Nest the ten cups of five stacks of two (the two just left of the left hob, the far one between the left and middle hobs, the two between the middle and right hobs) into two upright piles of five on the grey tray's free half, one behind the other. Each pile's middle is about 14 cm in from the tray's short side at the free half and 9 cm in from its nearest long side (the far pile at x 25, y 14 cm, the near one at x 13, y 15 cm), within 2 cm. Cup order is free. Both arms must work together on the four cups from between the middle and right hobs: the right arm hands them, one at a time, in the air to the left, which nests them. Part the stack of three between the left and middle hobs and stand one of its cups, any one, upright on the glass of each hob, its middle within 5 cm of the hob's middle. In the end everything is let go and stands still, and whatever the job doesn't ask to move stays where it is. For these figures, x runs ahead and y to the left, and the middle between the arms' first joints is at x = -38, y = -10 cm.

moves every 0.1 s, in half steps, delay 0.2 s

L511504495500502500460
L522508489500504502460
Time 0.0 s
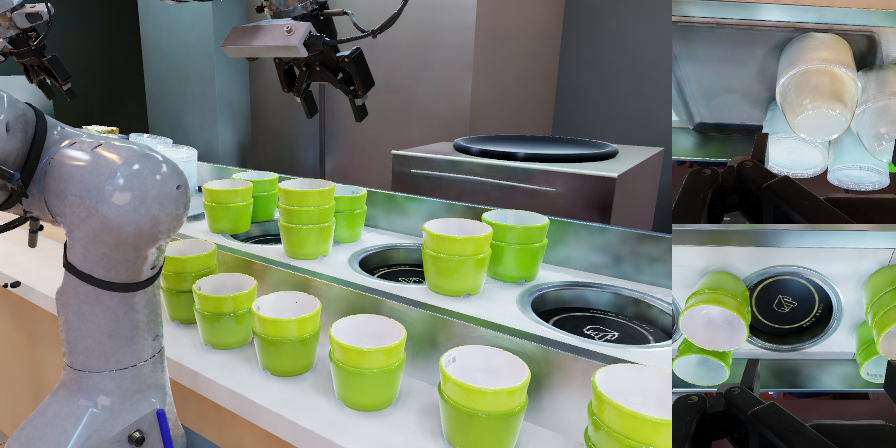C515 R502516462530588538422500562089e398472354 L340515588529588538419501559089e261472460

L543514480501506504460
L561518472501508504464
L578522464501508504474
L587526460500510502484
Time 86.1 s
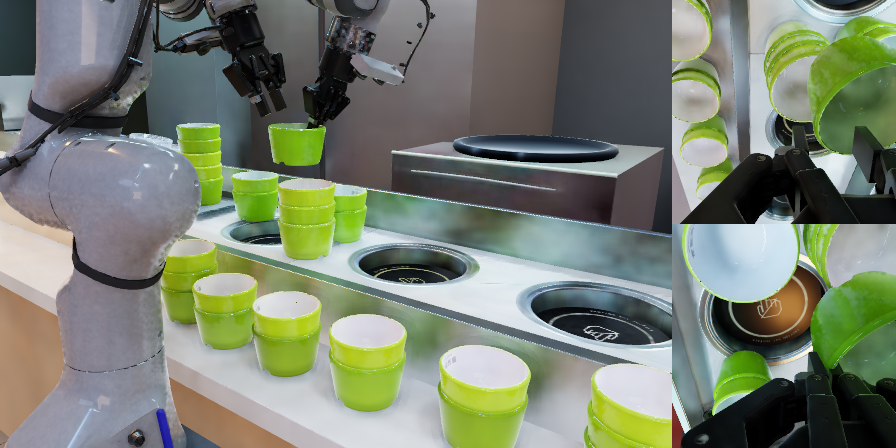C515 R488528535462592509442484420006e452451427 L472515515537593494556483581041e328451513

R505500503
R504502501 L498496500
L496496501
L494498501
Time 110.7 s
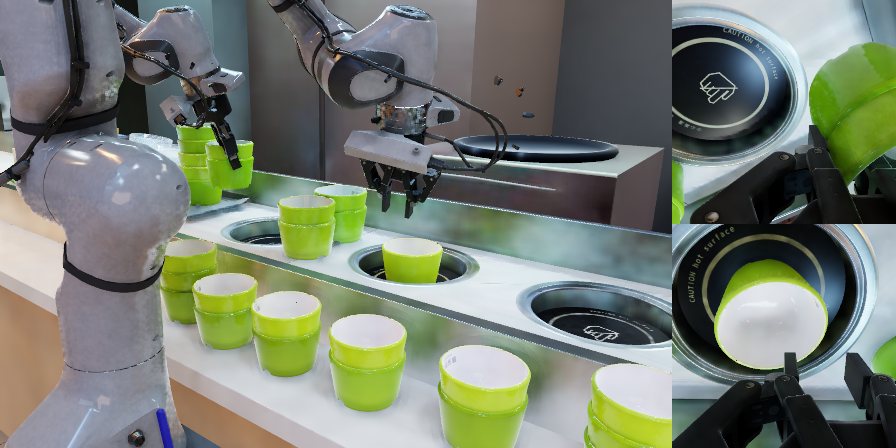C515 R527558497502592539411484542040e444446406 L441549570525593528461483591017e319449517

R441482501 L384466505504510499490
R441482501 L385472507506510499490
R441482501 L388482511504510499490
R440484499 L392488510503512497490
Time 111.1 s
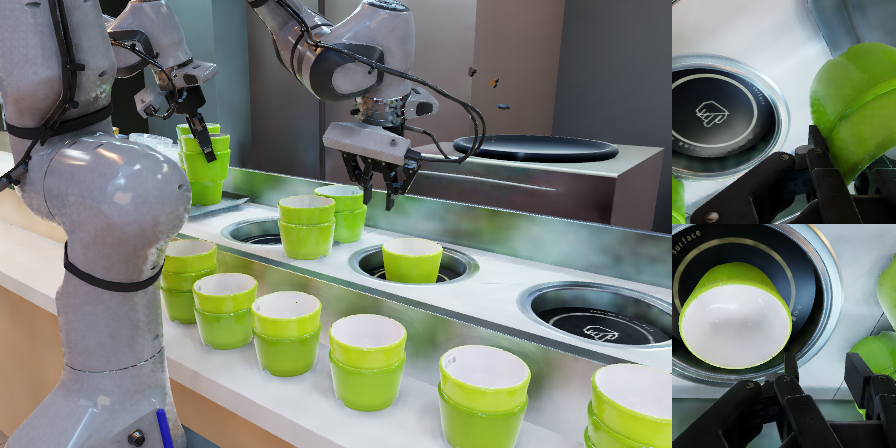C515 R518555499501592539411484542040e440446402 L427545571525593527465482592017e309446507

R438486499 L397492515503512497490
R438486499 L400494520503512497490
R443490500 L411494524503512497490
R451492499 L423494523503510495490
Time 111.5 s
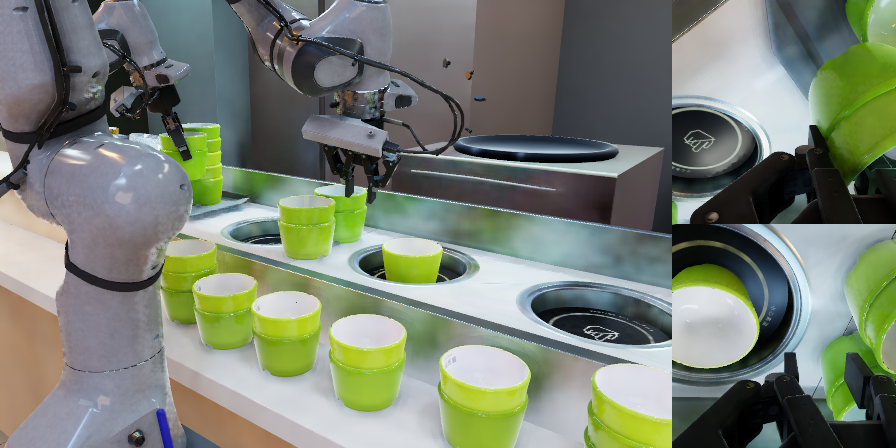C515 R510552502502592539411484542040e435446399 L412545575525593527468482593017e301446500

R458494495 L438494518501510496490
R472498492 L459492507501508496490
R475500491 L468490505501508496490
R480500492 L474488504501508496490
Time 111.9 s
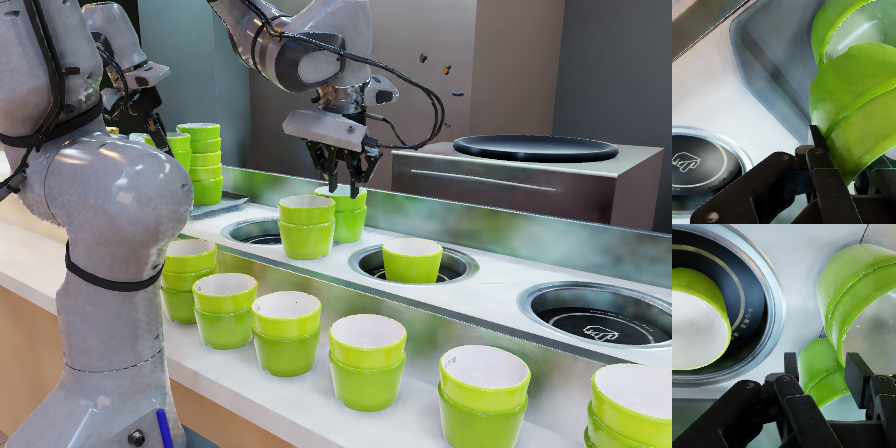C515 R503551503501592539411484542040e432446396 L401546580526593527471481594017e296446498

R480500492 L477488505501508496490
R482500494 L477488505501508496490
R482500494 L480488504502506498490
R484500493 L480488504502506498490
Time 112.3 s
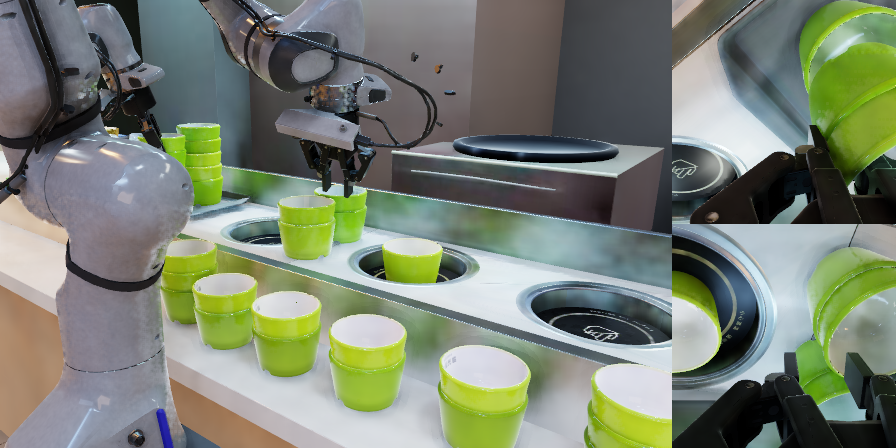C515 R501550504501592539411484542040e431446395 L398547582526593526472482594017e294446498

R484500493 L482488502503506495490
R484500493 L482488502503506495490
R488502492 L485488499501506496490
R492502492 L488488494501506496490
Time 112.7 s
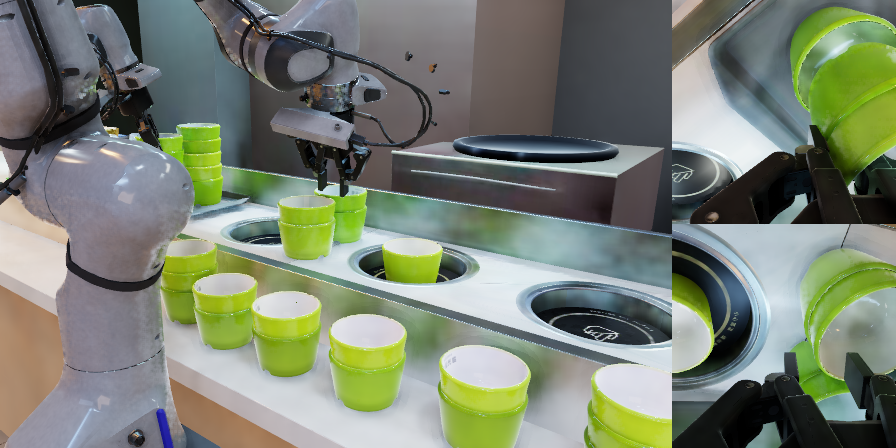C515 R499550504501592539411484542040e430446395 L396547584527593526473481594017e293446498

R496502491 L494486493501506496490
R498502490 L496486491502504498490
R498502490 L496486491
R496502491 L496486491
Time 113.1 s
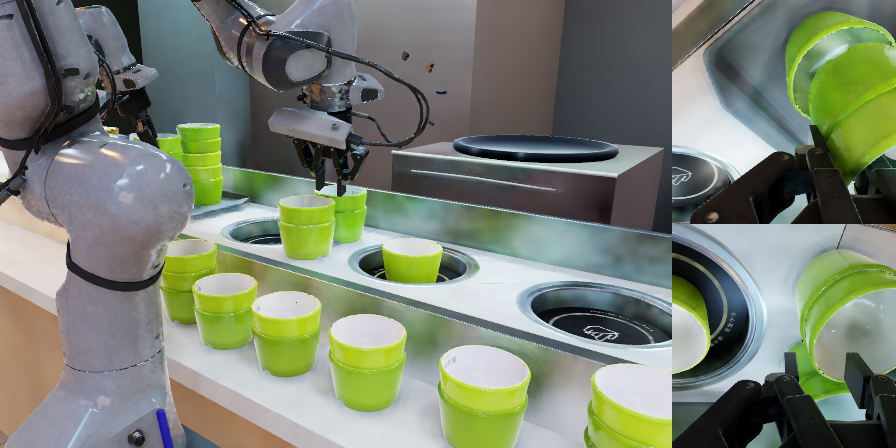C515 R498550504501592538411484542040e430446394 L395547585527593526474481595017e293446498

R497500495 L496486491
R497500497 L496490493
L497496495
L499500496
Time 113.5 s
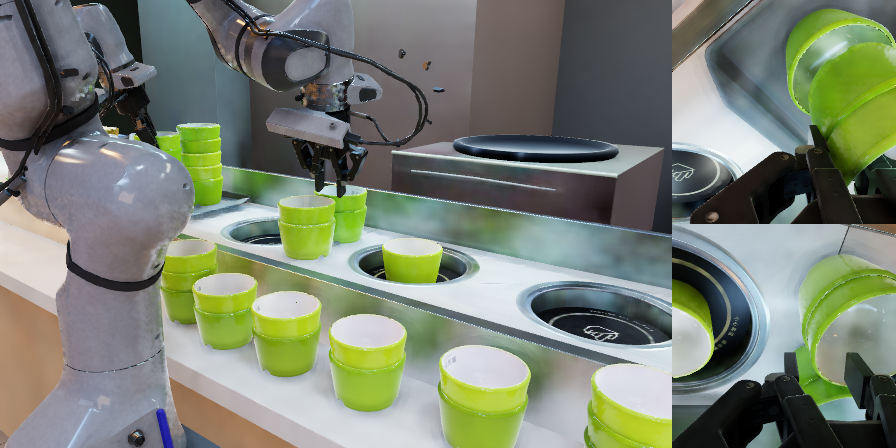C515 R498550503502593537411485543040e429446394 L394546584528592526474481595017e292446497

hold
hold
hold
hold
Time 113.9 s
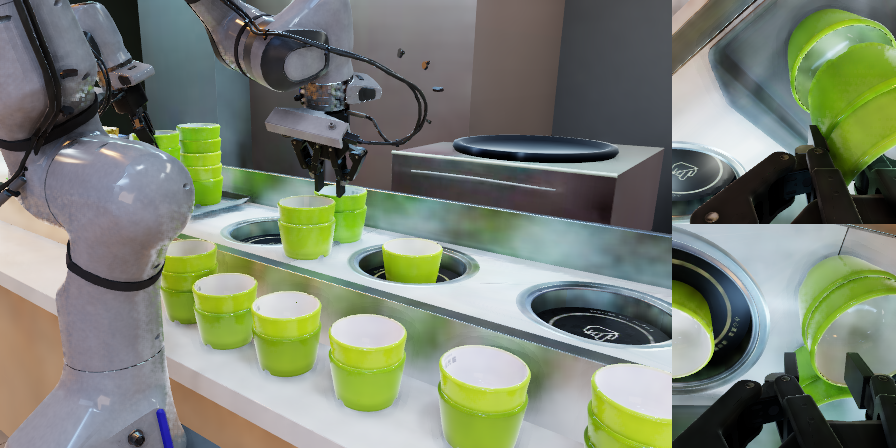C515 R497550503502593537411485544040e429446394 L394545583529592526475481595017e291447496

hold
hold
hold
hold
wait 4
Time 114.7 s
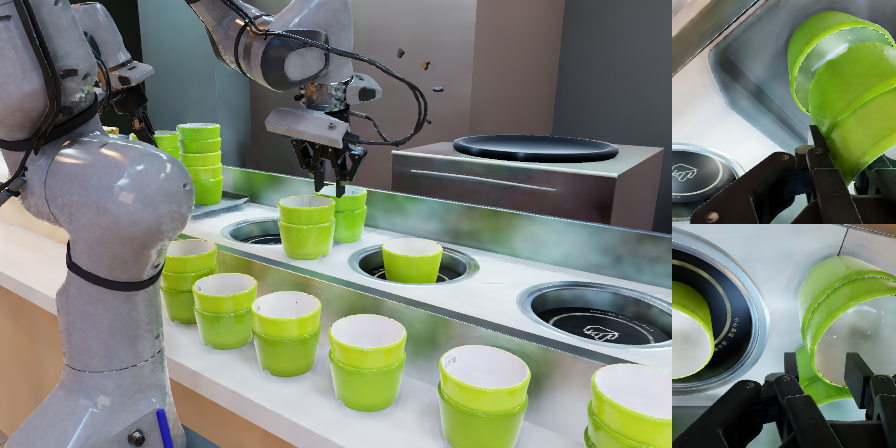C515 R497550503502593537411485543040e429446394 L394546583528592526475481595017e291447496

R502518508 L503522503
R501532514 L502538502
R502544520 L503550503
R504540520 L505542503
R507538521 L503538503
R509534521 L502532502
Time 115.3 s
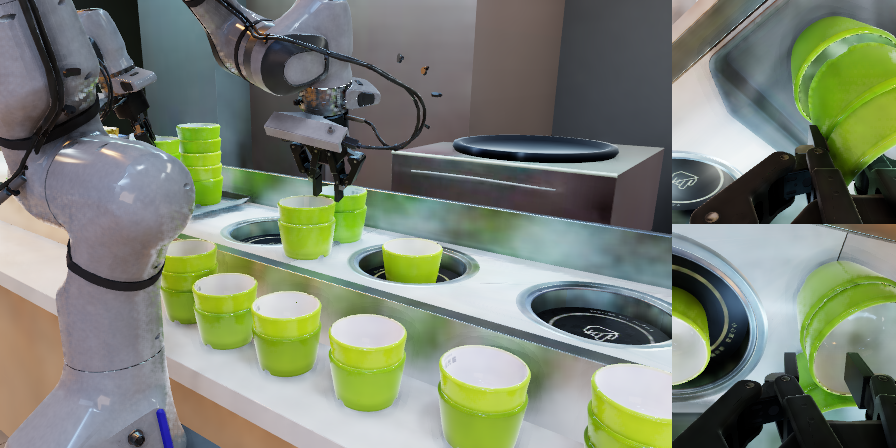C515 R497553504501593536411485543040e430446395 L394550583527593525475482595017e293446498

R509530521 L500530502505500495490
R507528521 L498526500505500495490
R507526521 L498526500
R507526521 L498524500
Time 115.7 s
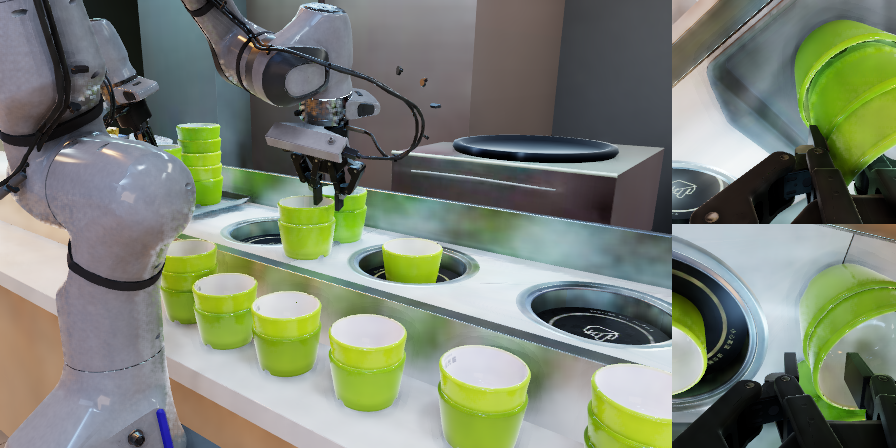C515 R497557505502594535411485543040e433446398 L395555584527593525475482595017e296446500

R508524519 L498522500
R508522519 L500520500
R508518517 L500514498
R507512515 L498510498
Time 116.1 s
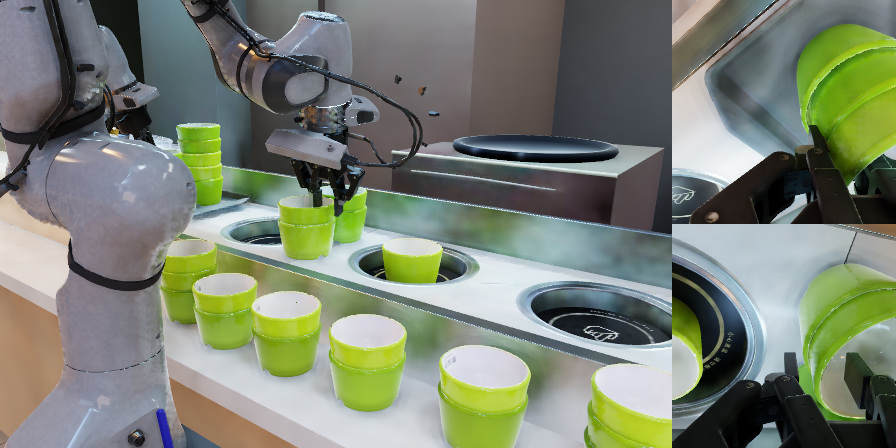C515 R497560506502594535411485544040e435446400 L394558584528593525475482595017e297446502

R507508513 L498504498
R509506512506498499500
R509504512506498499500
R509504512
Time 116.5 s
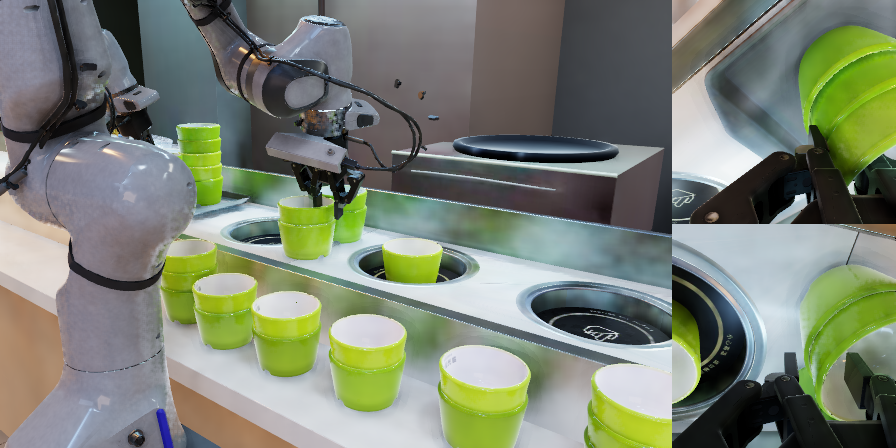C515 R497561506501594535411485544040e435446402 L395559584528593525475482595017e298446503

R508506510 L496502499
R506506507 L496502499
R503502505
R503500503
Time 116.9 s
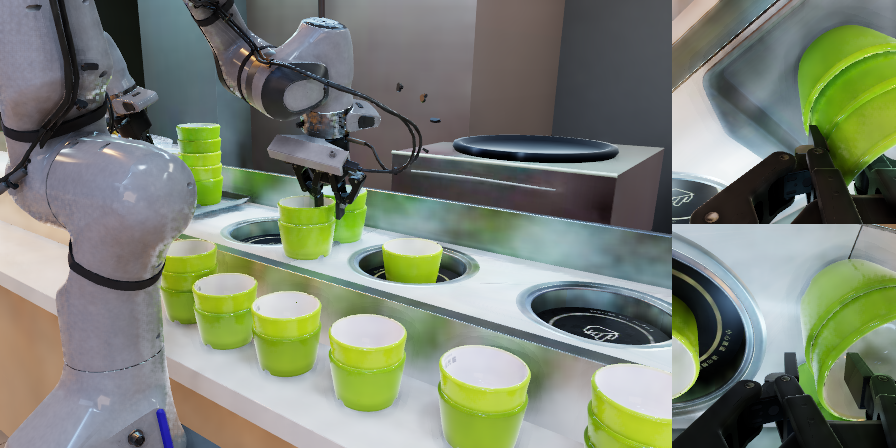C515 R497562507502593537411485543040e436446402 L395559584529592526475481595017e298446503

R501496504 L498498498
R500496502 L498498498
L498498498
L498498498
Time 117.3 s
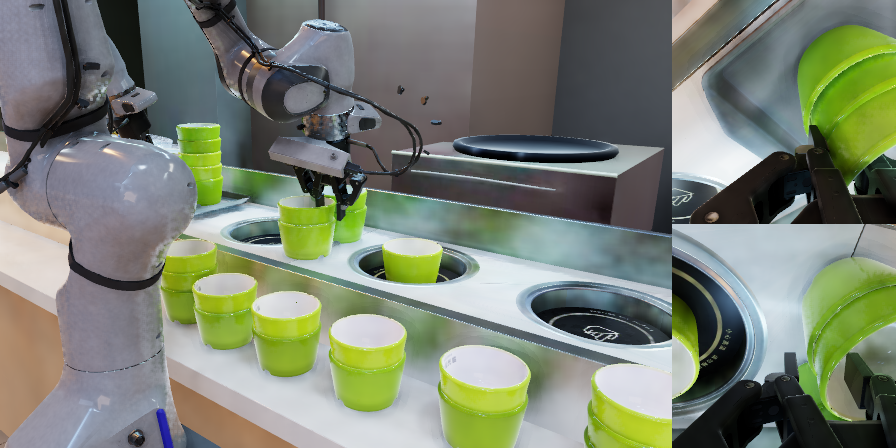C515 R498562508502593537411485543040e436446403 L395560584529592526475481595017e298446502

hold
hold
hold
hold
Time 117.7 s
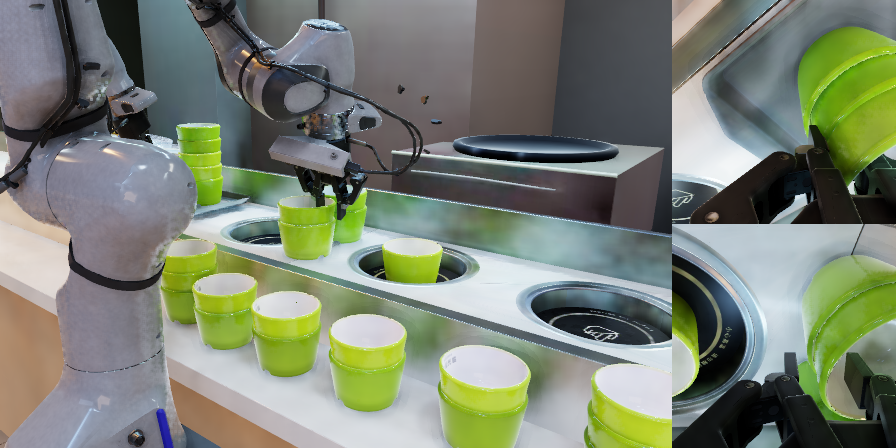C515 R498562508502593537411485543040e436446403 L394560584529592526475481595017e298446502

R498500500500500500460 L500498498498500502524
R498502500500500500460 L500498498498500502524
R500502500500500500463 L494482493498500502524
R500502500500502500473 L489470488498500502514
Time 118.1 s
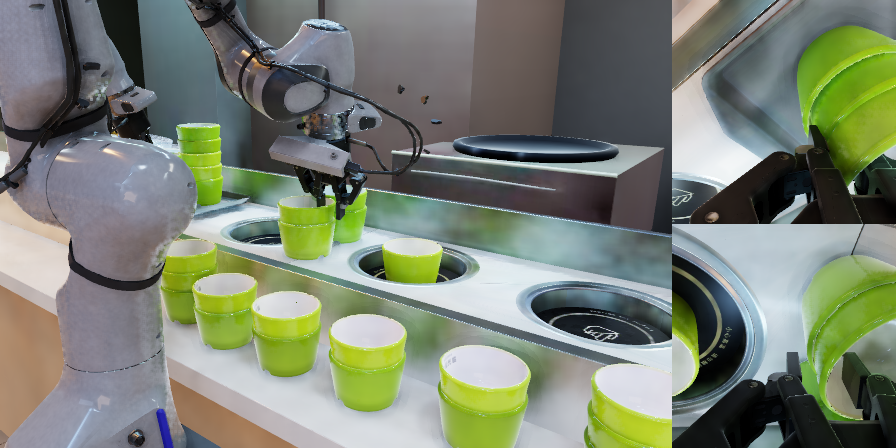C515 R498562508502593537411485543032e436446403 L394559584529592527475480595022e297446502

R500502500500502500484 L482448482498500502505
R500502500500502500494 L476430477
R500502500500500500494 L479442478
R500482498500500500494 L481434471
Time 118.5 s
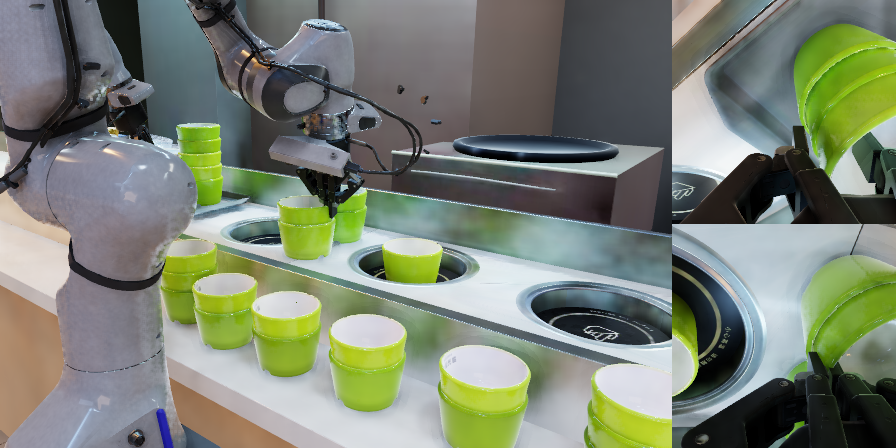C515 R498562508502593537411485543006e436446403 L393554583529592527475479595041e294446498

R500464498 L486430466
R500434498 L511444459
R499406496 L535458455494500499500
R500414492 L537482463494502499500
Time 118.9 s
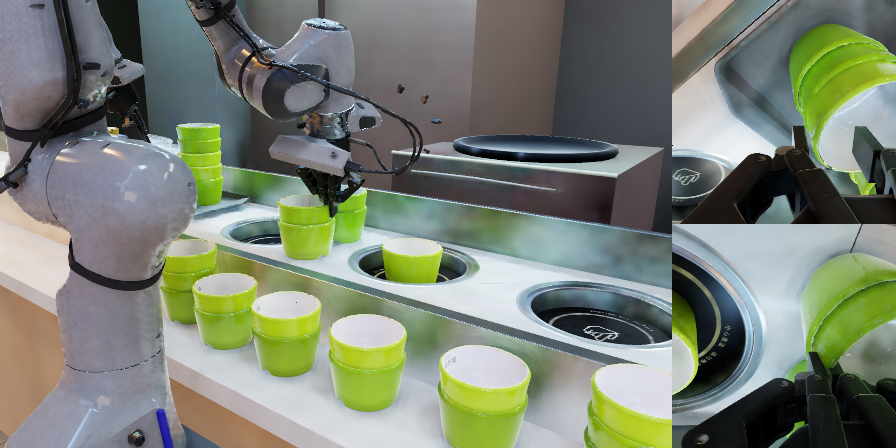C515 R498561509502593538411484542006e436446402 L390543580528592529475478594040e286448490

R512408479498504498494 L550502466494502501500
R519408467496506499494 L559512468492500502500
R521424467496504499494 L556516473492500502500
R539446452496506499494 L567518471492500502500
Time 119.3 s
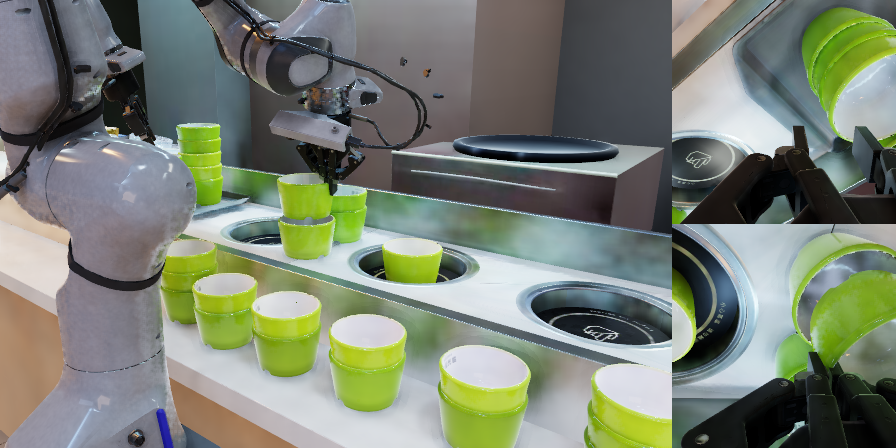C515 R498550510501592539411483542006e433446398 L394538575529591529475478594040e284449488

R552468441496508499494 L575522471492502502500
R568488429496510499494 L587522466492502502500
R576498426495510497494 L593524467494502501500
R578502425495508497494 L597524468494502501500
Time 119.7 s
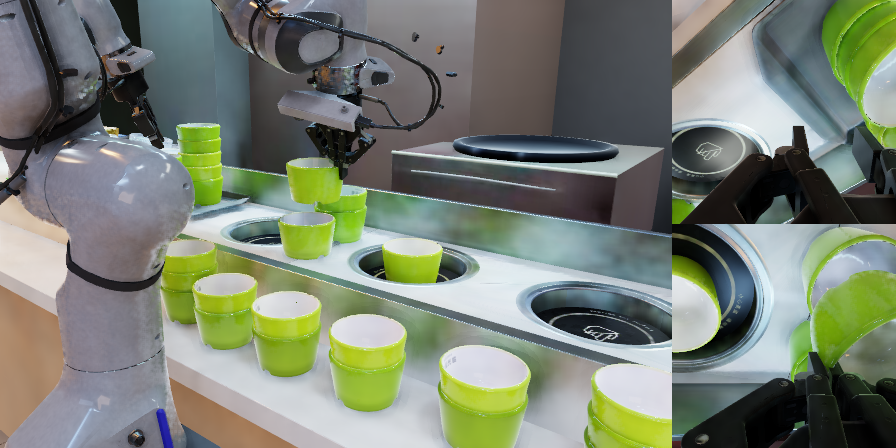C515 R504543505502592539413483545006e431446394 L401538570529591529474479594040e287449489

R576504428493506497494 L600524470
R575510430494506499494 L600524470
R575512432494504499494 L600526471
R578514435494504499494 L599526474
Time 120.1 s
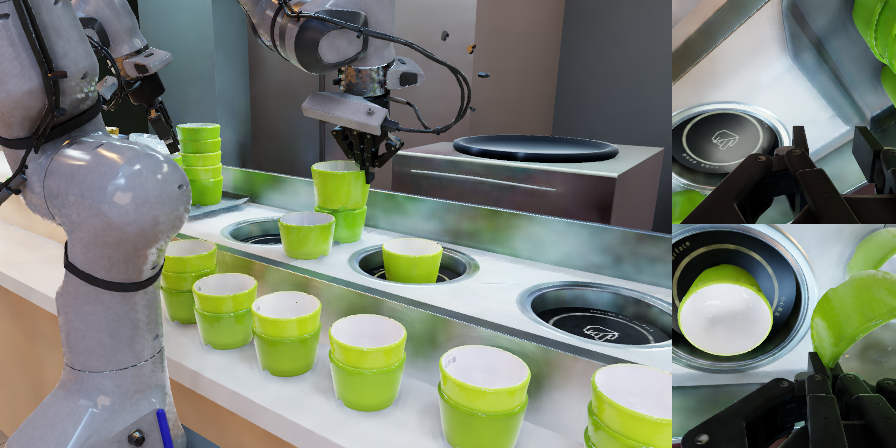C515 R515544496505592539415483551006e432446394 L411539564529592528475479594040e293447492

R581512439494504499494 L599526474
R583512440496504499494 L599526476
R585512442496504499494 L601526473
R586512444496504499494 L601526473494500499500
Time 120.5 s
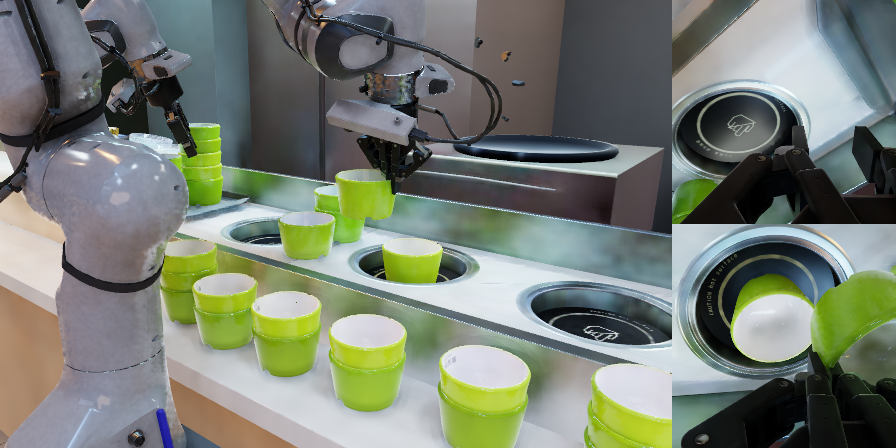C515 R526546487506592539418483554006e435446395 L422540559528592528475478594040e300446497

R586512446496504499494 L600526471494500499500
R587514450496504499494 L600528471492500500500
R587514450496504499494 L598528470492500502500
R588514452498506500494 L598530470490500502500
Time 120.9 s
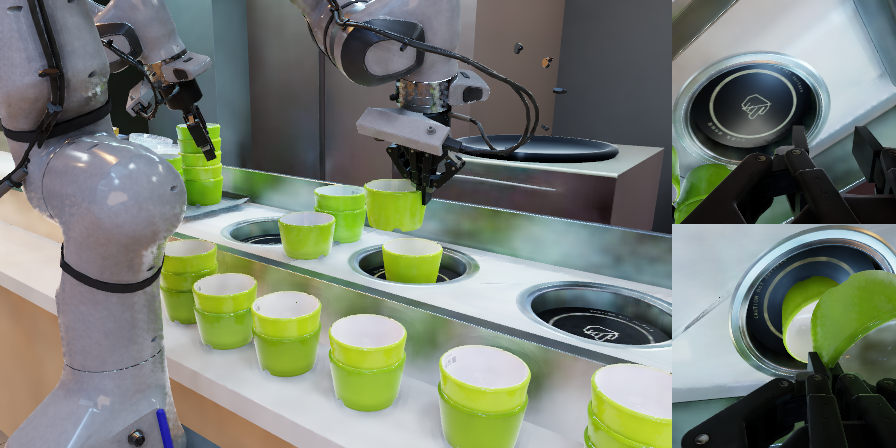C515 R538549478508592537420484557006e440446397 L434541554529591529475478594040e307446502

R588514454 L598528470490500502500
R588512454500504500494 L597530468490500502500
R588512454498504500494 L597530466490500502500
R588512454498504502494 L598532462491500504500
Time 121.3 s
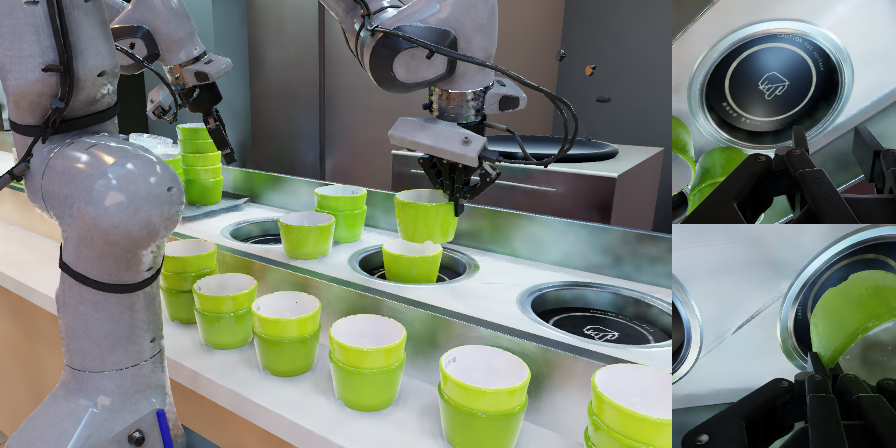C515 R550552471510593536422485560006e446446401 L445542549530591530475478594040e315447509

R586514454498504502494 L598534460491500504500
R588514456498504502494 L598534460491500504500
R588514456500504502494 L598536460491500504500
R588514456500504502494 L598536460491502504500
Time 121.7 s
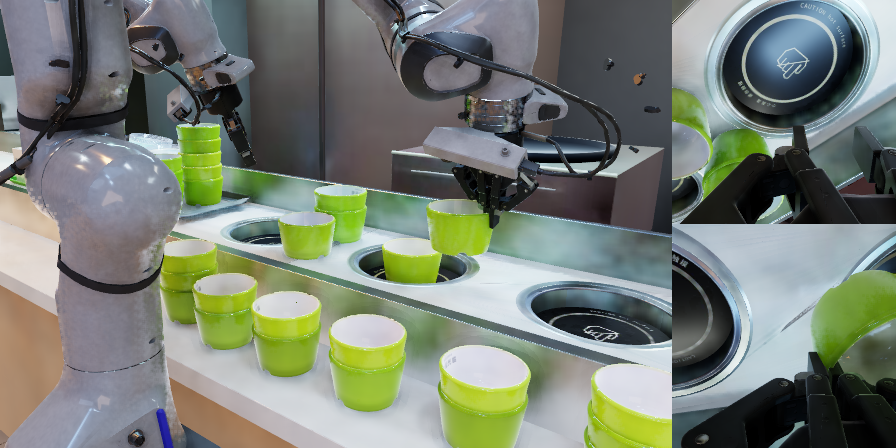C515 R563555463512593536424485563006e453447406 L456543544530591529474478594040e324450516

R588514456 L598538462493502504500
R590514455499502504494 L598540462493500504500
R590514455499504504494 L596542464493500504500
R592514455 L596542464493500504500
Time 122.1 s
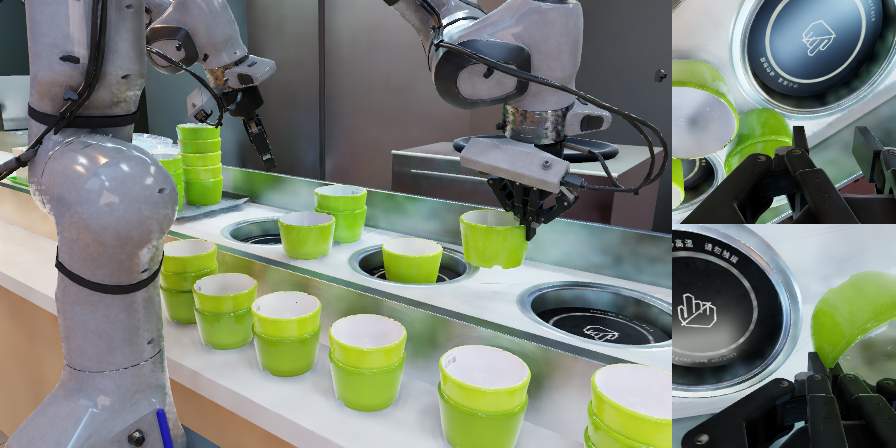C515 R575558456513593535426486566006e461450410 L467543538530591529475478594040e333454520

R593516457500504502494 L596544464493500504500
R593516457 L596544464493500506500
R592516455500502502494 L596546464493500506500
R587514458500502502494 L593546465495500505500
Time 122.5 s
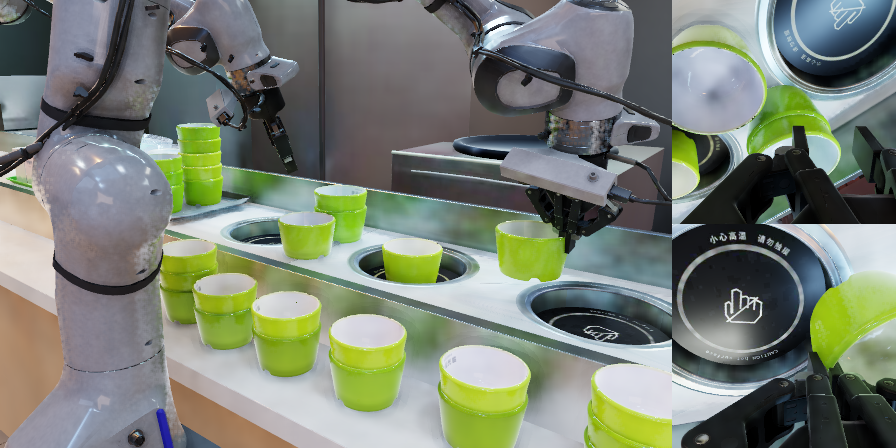C515 R587560449514593534428486568006e470454414 L479544533531591528475479594040e342460523

R580512464 L586548471495500505500
R567510471501502504494 L576548475495500505500
R547504481 L556546483495500505500
R540502485 L548546487495500505500
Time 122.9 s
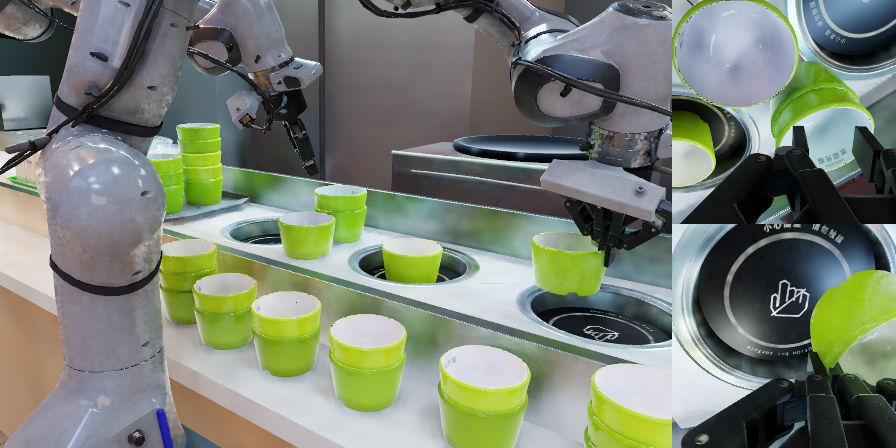C515 R598563443515593534430486570006e478459416 L489545528531591528475480595040e351467523

R534500486 L543544488495500505500
R531498485 L538542487497500505500
R529498485502500502494 L536542486
R526498486 L532544487497502505500
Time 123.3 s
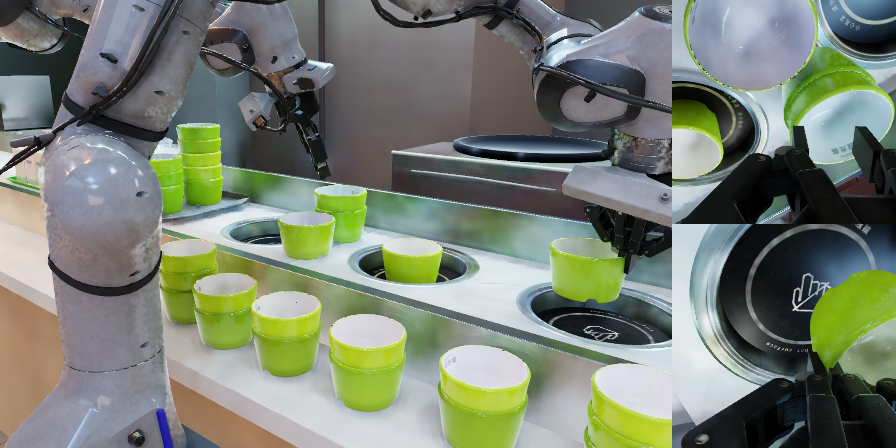C515 R604565440515593533431486571006e483462417 L494545526531591527474481595040e356471522

R524498487 L530544489497502505500
R522498487 L528546490497502505500
R522498487 L528546490497502507500
R516498490 L523544491497502507500
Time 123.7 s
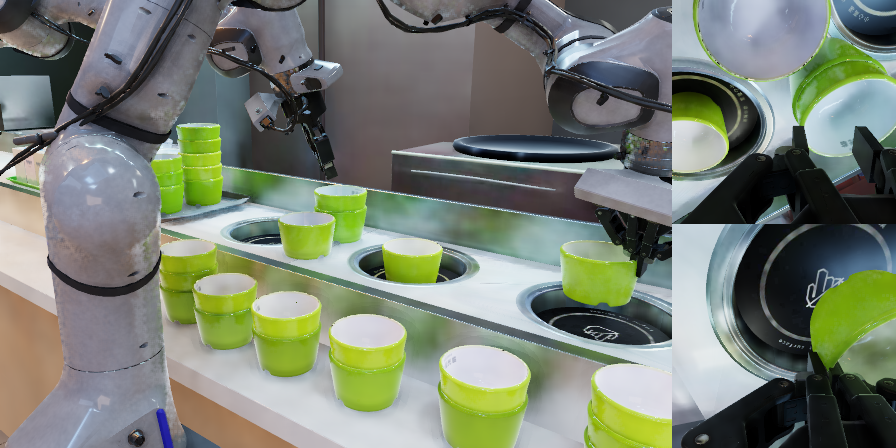C515 R607565439515593533431486571006e485464417 L497545525531591527474481595040e358474522

R511496493 L519544494497502507500
R507496496 L515544495497502507500
R503494497 L514544497499502506500
R503494497 L511544495499504506500
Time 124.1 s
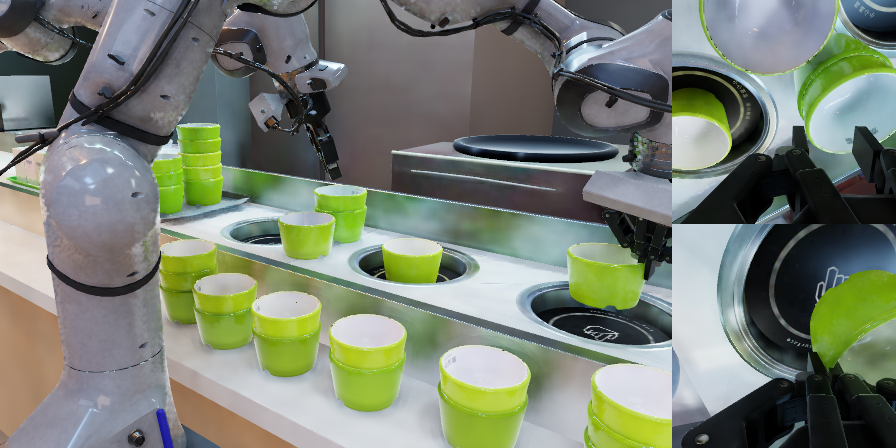C515 R609566438515593533431486571006e487465417 L499545524531591527474481595040e360476521

R503494497 L511544495499504506500
R503494497 L509538496499504504500
R502496500 L508526498
L506512499
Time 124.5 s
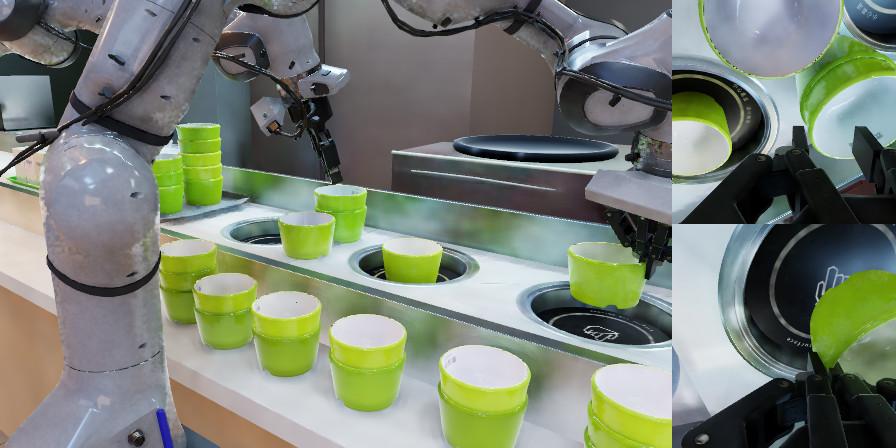C515 R609565437515593533431485571006e487466417 L500549524529592527474481595040e362478521

hold
L500494500
L498492500
L496496499
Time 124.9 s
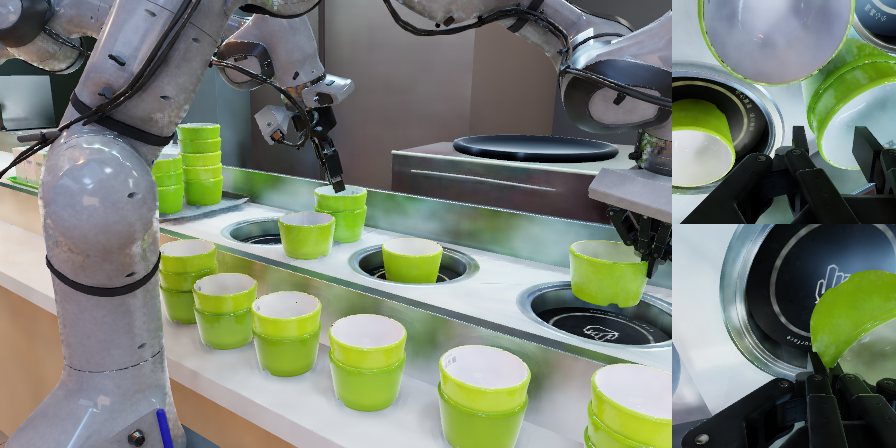C515 R610565437514593534431485570006e488466417 L501552524529592526475481595040e363480521

L494498499
L494498499
L494500499
L494500499
L494500499
L494500499
R500520498 L501524506
R500540498 L509546512
R499554496 L516564517
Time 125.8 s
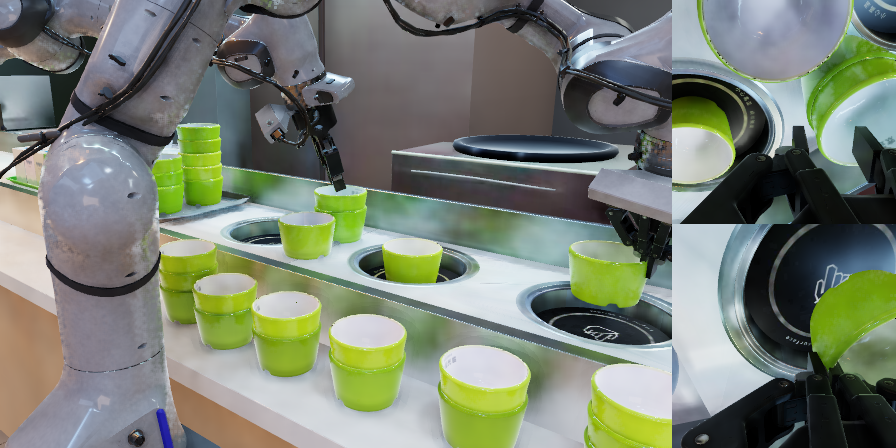C515 R609565438514593534431484570006e488466417 L501551524529592526475481595040e364480521

R499558496500502500494 L524568515
R501554496 L527566510
R502536498 L526548505
R500528498 L526538505
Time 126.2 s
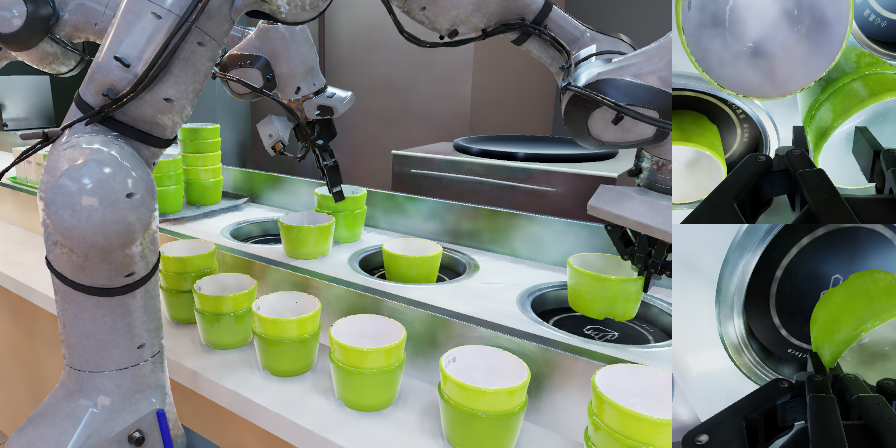C515 R609571437512593535431483570006e490468417 L501558526527592527475480595040e365482522

R500520498 L528530504
R500520498 L528526506
R500520498 L530526506
R498520498 L530526506
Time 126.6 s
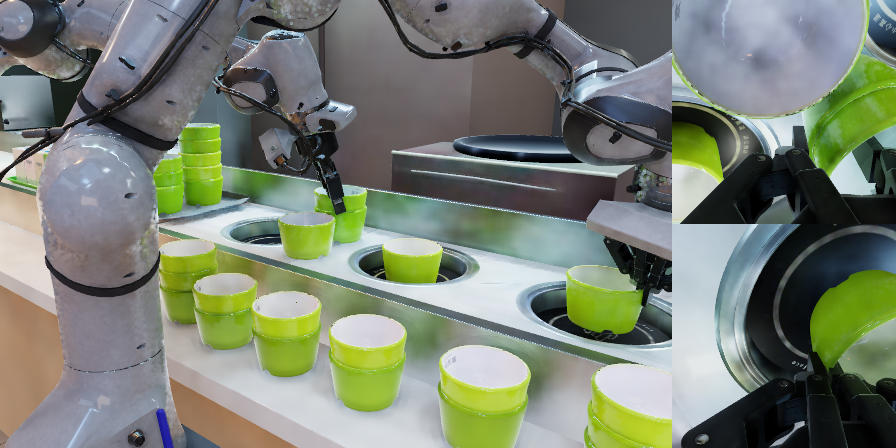C515 R609575437512593535431483571006e492470418 L501564527527593526476481595040e366484522

R497520497 L530526506
R497520497 L530526506
R497518497 L530522506
R497514497 L528518504
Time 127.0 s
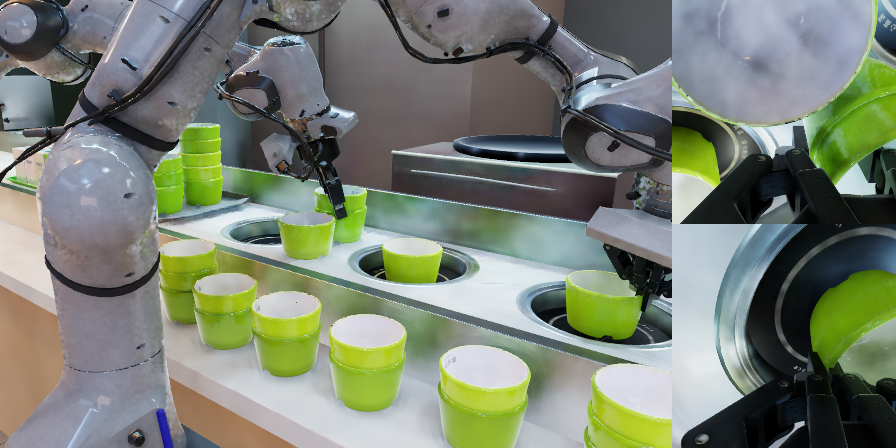C515 R609578437512593535431483571006e492470418 L502566528527593526476481595040e367486522

R497510497 L527512502
R497506497 L525510503
R498504498 L525508503
R496504499 L523508503
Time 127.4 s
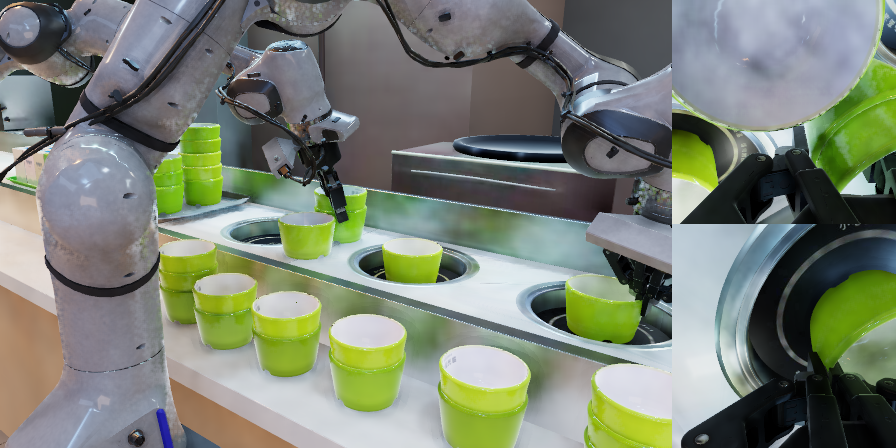C515 R610579437512593535431483571006e493471418 L503568528527593526476481595040e368487522

R494502499 L521508501
R494498499 L515508501
R494498499 L508504500
R494498499
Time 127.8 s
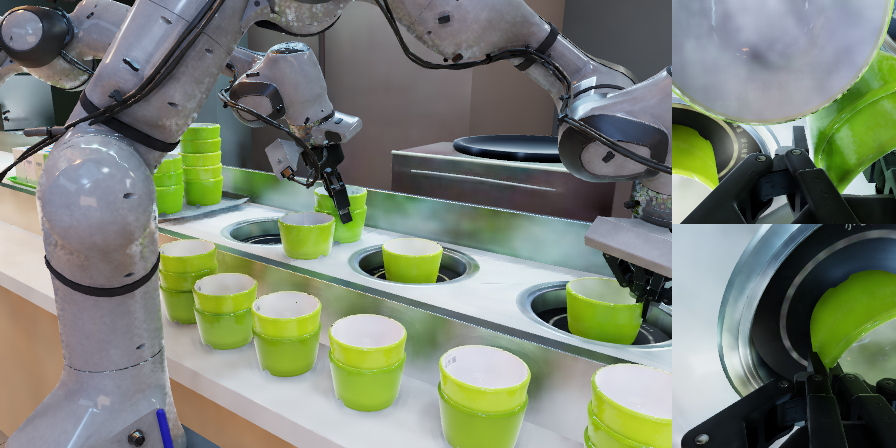C515 R610580437514593534431484571006e493471418 L505569528528592526476481595040e369489522

R494498499
R494498499 L498496498
R496498501 L496496499
L496498499
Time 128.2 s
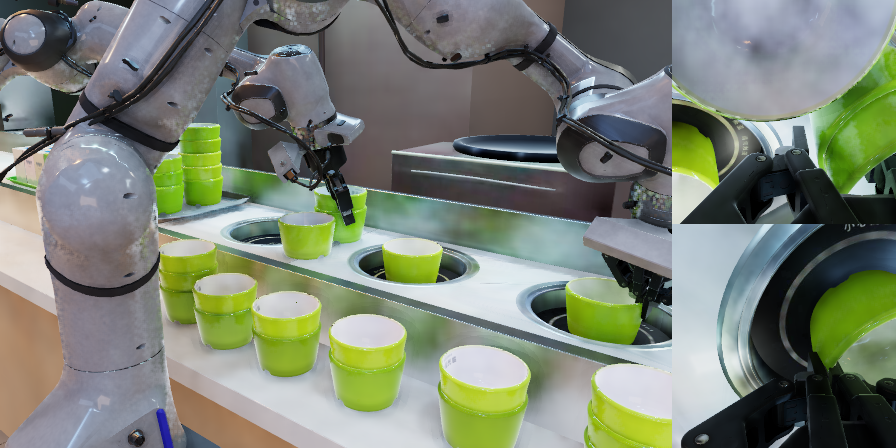C515 R610580437514593534431484571006e493471418 L506569529529592526476481595040e369490522

L496498499
L496498499
L496498499
L496498499
L496498501
R500496500500500500534 L496500501498498502460
R500496498500500500534 L496500501498498502460
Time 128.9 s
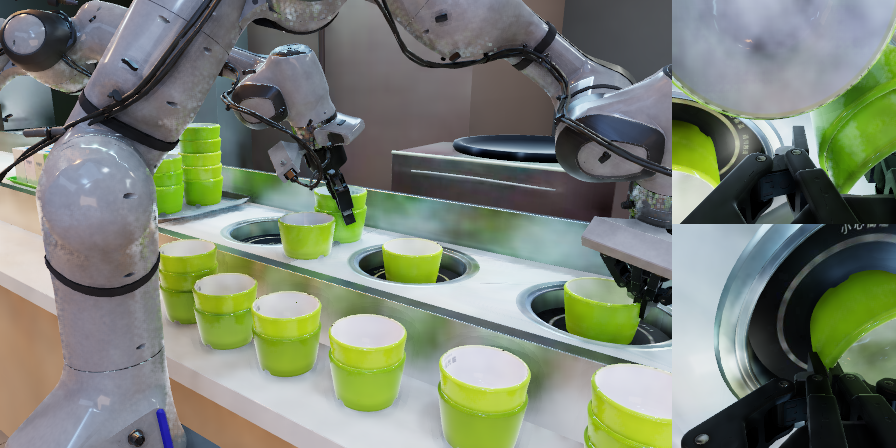C515 R609580437514593534431484571006e492470418 L506569528529592526476481595040e369490522

R498480492500500500532 L496500501498498502464
R495468487500500500522 L496500501498500502473
R485446479498500500513 L496502501498500502483
R477430468 L496502501498500502484
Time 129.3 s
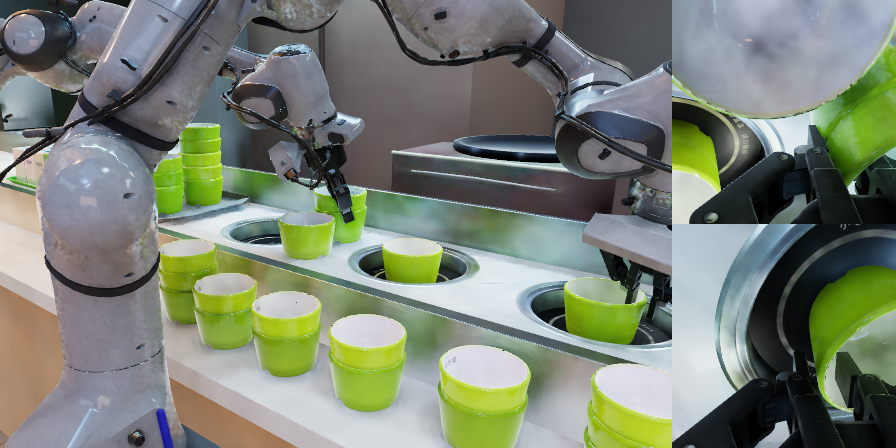C515 R610578437515593535431484571032e491469418 L506569528529592526475481595017e369490522

R454432479499498504500 L496482499498500502484
R437442494499498506500 L496464499
R425466513497498507500 L498434498
R417486525495496507500 L499406496
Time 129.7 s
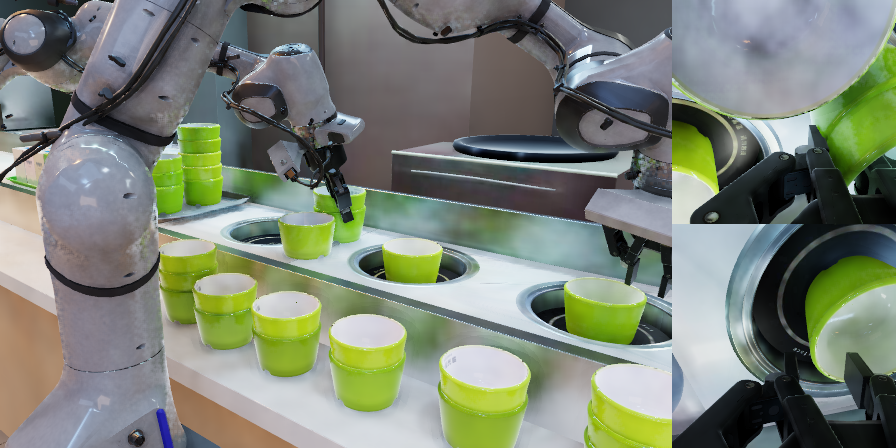C515 R608568435516592536430485570040e487465416 L506569529528592526475481595017e369490522

R433500521495498507500 L499414496
R439504522495500505500 L491410498
R445504518495500503500 L484410500
R452504515 L482418500
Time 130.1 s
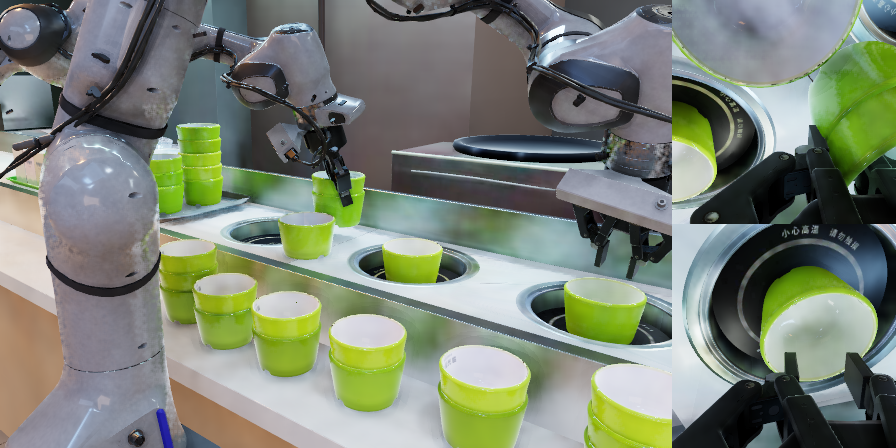C515 R598564440513592537428483567040e480459414 L505559529527593526473481594017e368487521

R447502520496500501500 L464422506
R440500526 L449426511
R433500531496498501500 L426442519
R428498537 L409454522
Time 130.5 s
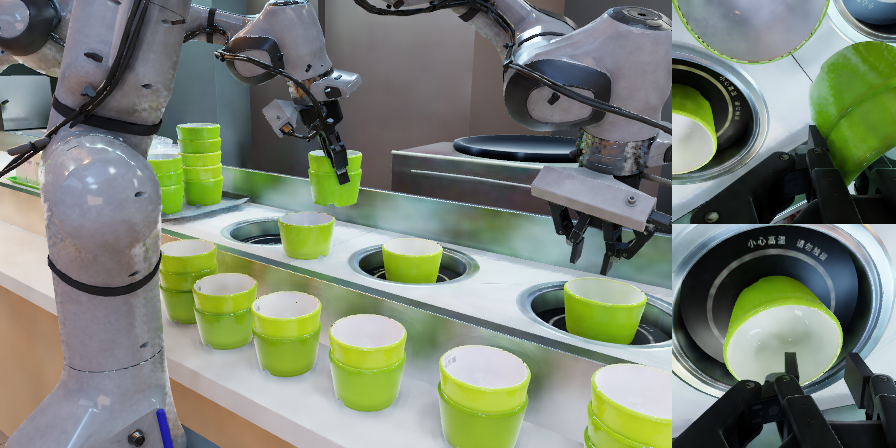C515 R591564444512592537427483566040e475457414 L503548529528592526473481594017e365482521

R426496537496498501500 L397464525502506500490
R426496537496498499500 L395470524502506498490
R426496535 L390474522502506498490
R426496535496498499500 L388474523502506498490
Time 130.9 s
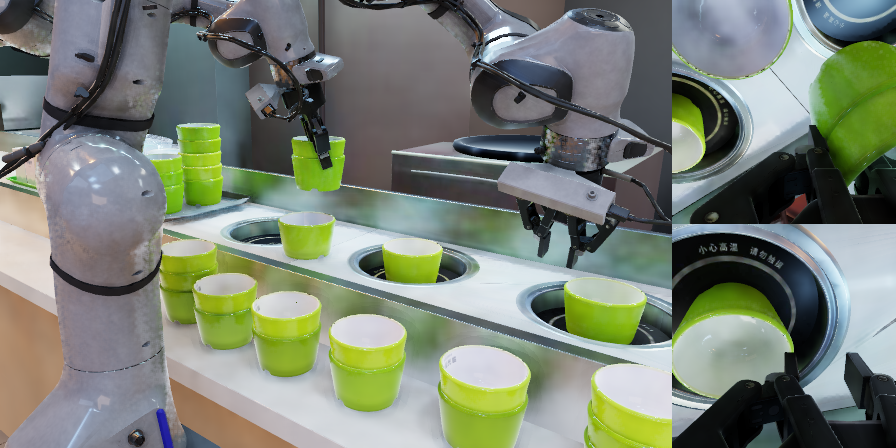C515 R581564450510592537424483563040e469453413 L493542533527593526473482594017e356472523

R426494535 L389474525503508497490
R428494535496498501500 L391474524503508495490
R430494534 L391472526503508495490
R432494534498498500500 L393472526503506495490
